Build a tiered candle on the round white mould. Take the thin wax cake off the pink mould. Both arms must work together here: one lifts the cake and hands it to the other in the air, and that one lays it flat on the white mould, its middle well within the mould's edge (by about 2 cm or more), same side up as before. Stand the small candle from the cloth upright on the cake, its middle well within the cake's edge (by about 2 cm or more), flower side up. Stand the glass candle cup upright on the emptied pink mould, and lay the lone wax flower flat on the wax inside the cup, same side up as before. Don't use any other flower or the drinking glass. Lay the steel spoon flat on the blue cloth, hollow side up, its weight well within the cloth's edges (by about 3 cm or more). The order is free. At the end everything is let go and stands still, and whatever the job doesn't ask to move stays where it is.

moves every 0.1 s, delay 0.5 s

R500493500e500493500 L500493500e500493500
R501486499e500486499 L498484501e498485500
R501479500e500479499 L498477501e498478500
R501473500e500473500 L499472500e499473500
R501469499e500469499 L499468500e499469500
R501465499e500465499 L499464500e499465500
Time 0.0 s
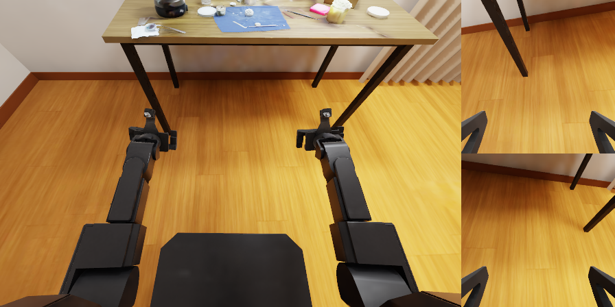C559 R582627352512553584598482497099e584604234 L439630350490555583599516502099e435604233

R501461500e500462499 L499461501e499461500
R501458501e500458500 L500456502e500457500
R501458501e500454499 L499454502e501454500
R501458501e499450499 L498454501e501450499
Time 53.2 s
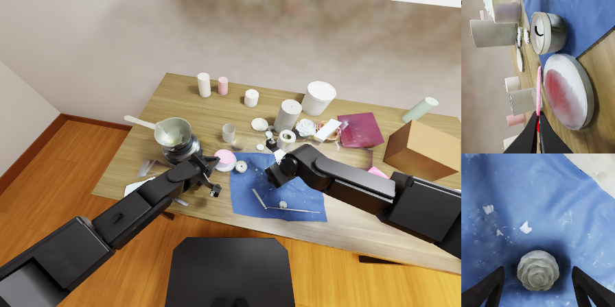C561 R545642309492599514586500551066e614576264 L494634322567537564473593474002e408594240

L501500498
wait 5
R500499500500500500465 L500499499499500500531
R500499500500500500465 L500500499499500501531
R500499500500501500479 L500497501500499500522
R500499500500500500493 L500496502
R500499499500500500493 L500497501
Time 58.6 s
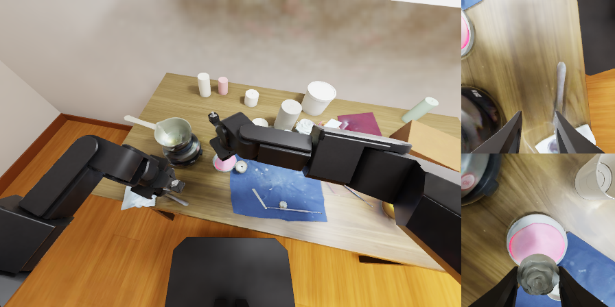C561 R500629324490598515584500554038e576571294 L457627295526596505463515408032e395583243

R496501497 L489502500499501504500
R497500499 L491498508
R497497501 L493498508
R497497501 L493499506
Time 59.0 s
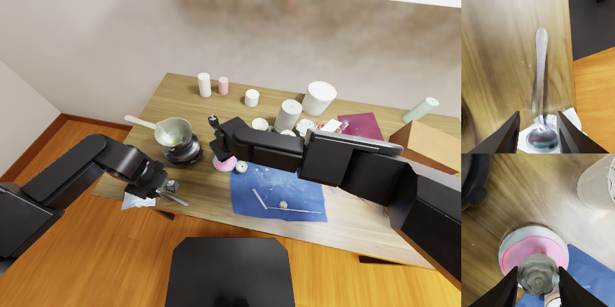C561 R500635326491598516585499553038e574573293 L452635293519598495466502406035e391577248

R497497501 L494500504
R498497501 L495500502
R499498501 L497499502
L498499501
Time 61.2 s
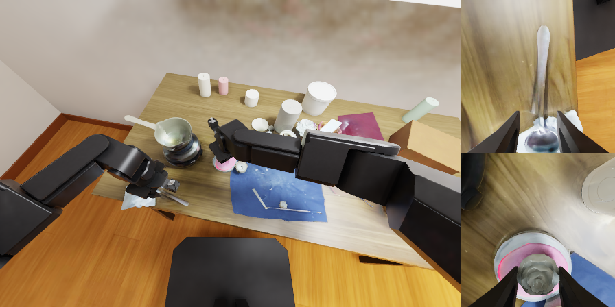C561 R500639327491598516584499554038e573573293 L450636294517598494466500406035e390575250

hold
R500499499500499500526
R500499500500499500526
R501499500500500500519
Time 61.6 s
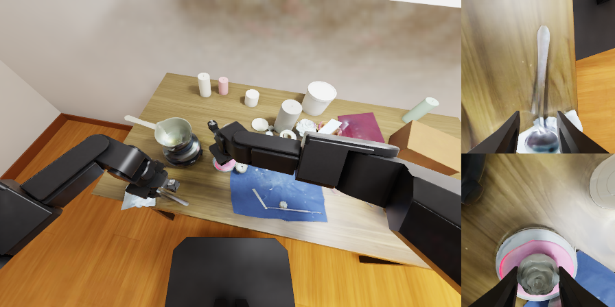C561 R499640325491599514584500555038e573574293 L450636294517598494466500406035e390575250

hold
hold
hold
hold
R502491499
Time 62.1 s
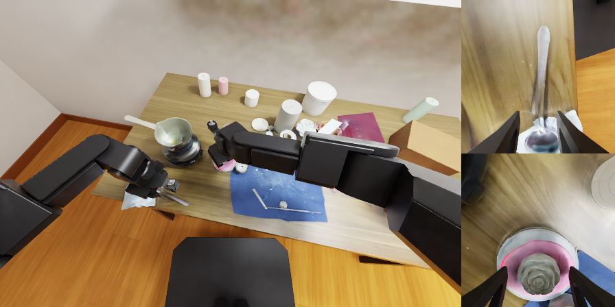C561 R499640325491599514583500555060e573574293 L450636294517598494466500406035e390575250

R502483498
R506473496501497501500
R514466496501495501500
R532474493501487500500
R542485487501479499500
R540495487500485498500e540477499
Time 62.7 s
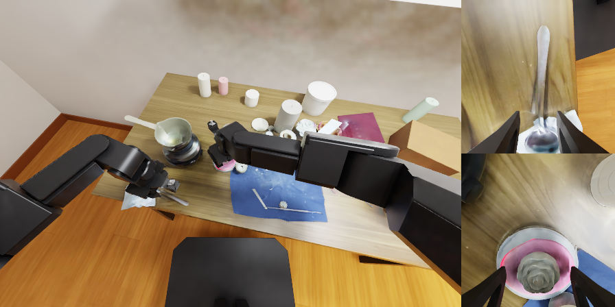C561 R499639324491599513584500555063e574573293 L450636294517598494466500406035e390575250

R526495493501491499500e525480501
R507491501502494500500
R501492502
R502494504
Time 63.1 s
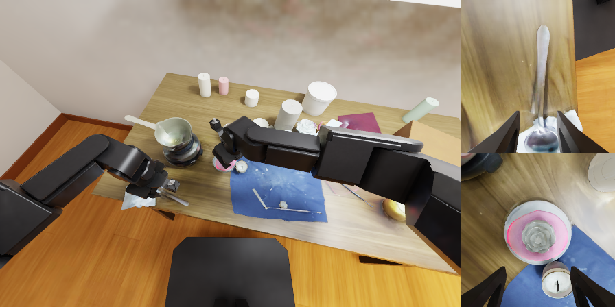C561 R506632319489599510575502566063e582569293 L450636294517598494466500406035e390575250

R502494504
R502494504
R502494504
R502495504
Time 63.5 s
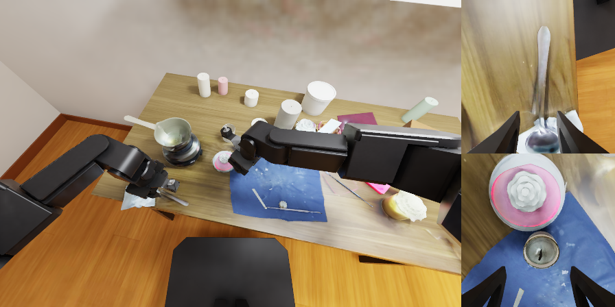C561 R515632315490599507566502575063e592564292 L450636294517598494466500406035e390575250

R502497502
R501498500
hold
hold
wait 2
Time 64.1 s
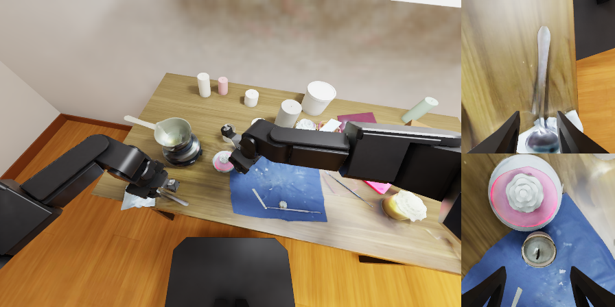C561 R515631316489599508566501575063e592563293 L450636294517598494466500406035e390575250

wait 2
R499505501
R498510502501501499500
R498516501
R497519501
R494514497
R493514495
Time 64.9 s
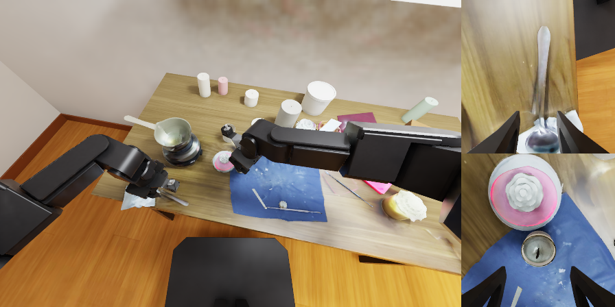C561 R515631316489599508566501575063e593563293 L450636294517598494466500406035e390575250

R493513496
R494514496
R495511495
R494510496
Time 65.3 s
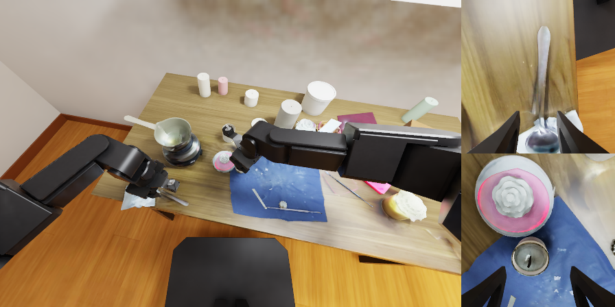C561 R516634318490599510567499574063e592564293 L450636294517598494466500406035e390575250

R493511496
R493513495
R494513495
R495510495
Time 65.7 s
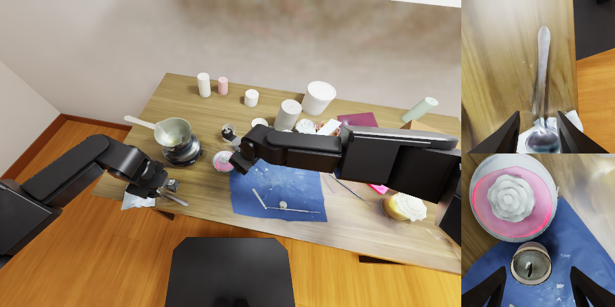C561 R515637318490599510567500574063e591565292 L450636294517598494466500406035e390575250

R495507496
R494505495
R494505495
R493505495
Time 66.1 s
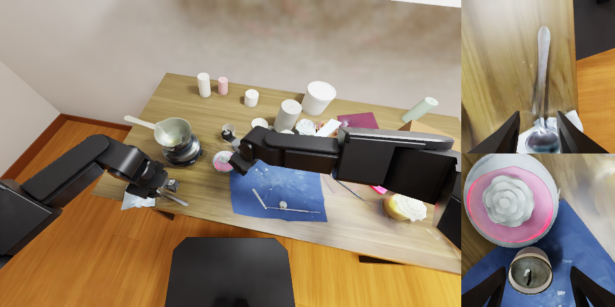C561 R515640318490599510567500574063e590566292 L450636294517598494466500406035e390575250

R494505495
R495503495
R499501498
hold
hold
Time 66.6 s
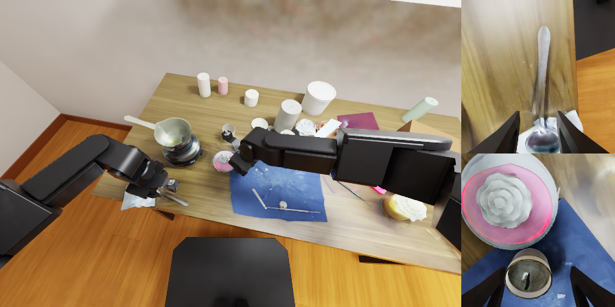C561 R515641318490599510567500574063e589567292 L450636294517598494466500406035e390575250

hold
hold
hold
hold
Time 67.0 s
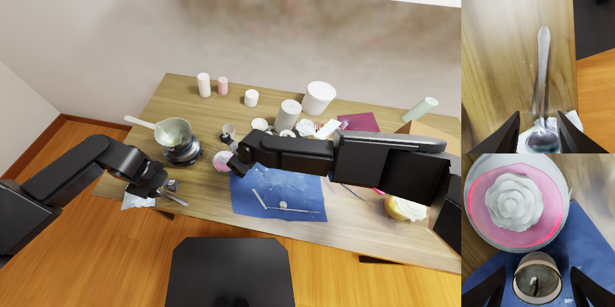C561 R514642317490599509567500574063e588568292 L450636294517598494466500406035e390575250

R500499500500500500472
R500499500500500500472
R500499500500500500484
R500499500500500500494
R500499500500500500494
R500499500500500500494
R500499500500500500504
hold
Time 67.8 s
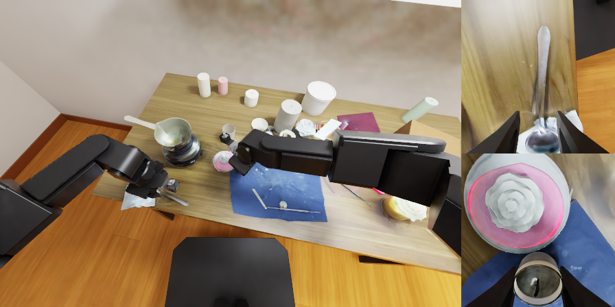C561 R514642317490599509567500574042e588568292 L450636294517598494466500406035e390575250

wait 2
R501490496
R503480492
R509467487
R519458486
R542464494503502501500
R555472500503504502500
R566483501502505501500
R567488501501505500500
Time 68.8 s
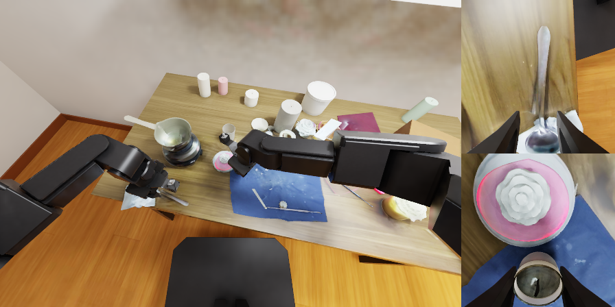C561 R514639314491599507567501574042e590567291 L450636294517598494466500406035e390575250

R564490500500505500500
R563491501501505501500
R566492500501506500500
R568493498500507499500
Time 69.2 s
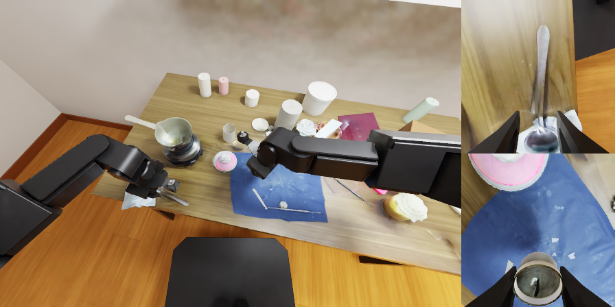C561 R530630310491599509569500572042e605561286 L450636294517598494466500406035e390575250

R566493500501506500500e535475460
R568493502501506500500e531476461
R572495502500508499500
R574494504501509498500
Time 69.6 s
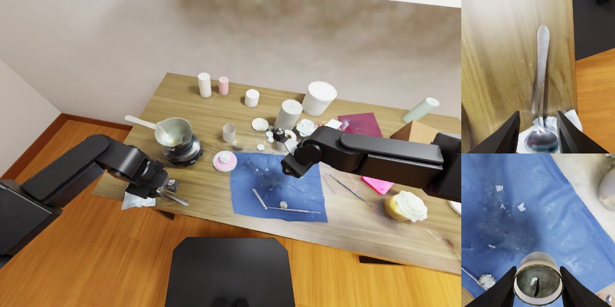C561 R555629310491599510573500569042e624551274 L450636294517598494466500406035e390575250

R573494504501508498500
R573494502500508498500
R575494502501508497500
R576493503501508497500
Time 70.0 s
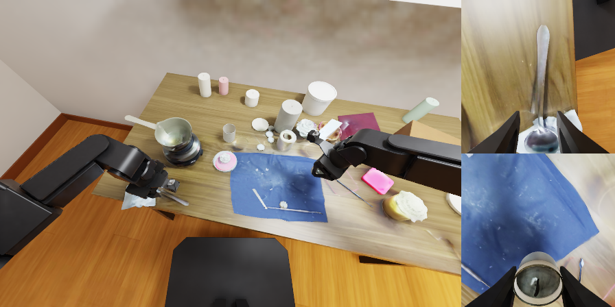C561 R578628307489599510575502566042e636542260 L450636294517598494466500406035e390575250

R576493503501508497500
R576492504502509498500
R561505504502508498500e502500492
R548517504502507497500e498511500
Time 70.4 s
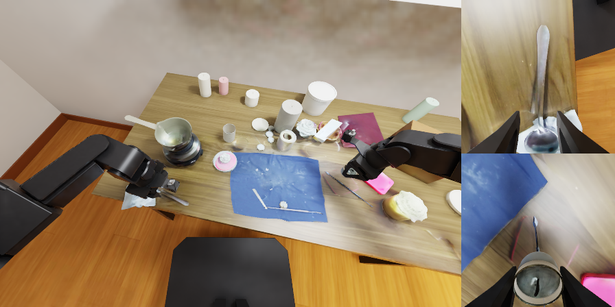C561 R602628307489599510580502561042e642533250 L450636294517598494466500406035e390575250

R524521500500504498500
R505516503
R499504504
hold
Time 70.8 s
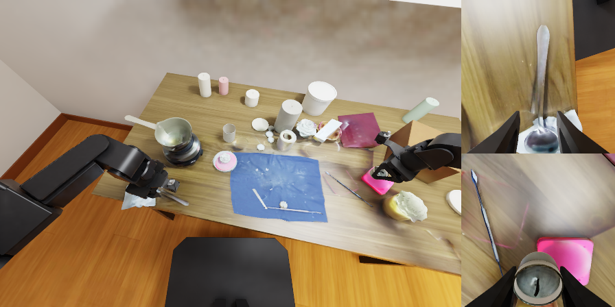C561 R627628306490599511583502555042e644529246 L450636294517598494466500406035e390575250

R503497500
R503497500
R503497500
R503497500
